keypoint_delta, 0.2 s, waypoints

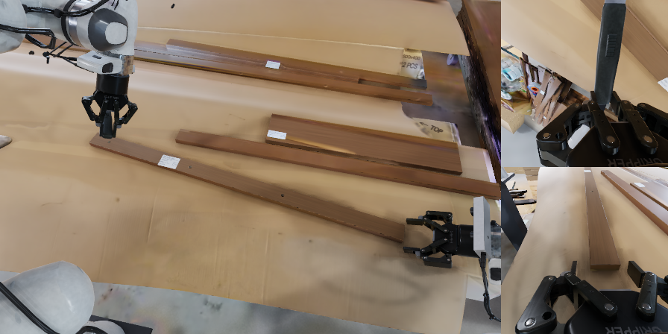R 398 789 335, -83 46 31, 35 1 94, 79. L -393 653 578, -28 83 -48, 87 43 23, 27. Camera 812, -1 82 58, 100 1 0

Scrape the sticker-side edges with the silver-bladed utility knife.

R531459493498498496500496505 L507515530517501506568528508
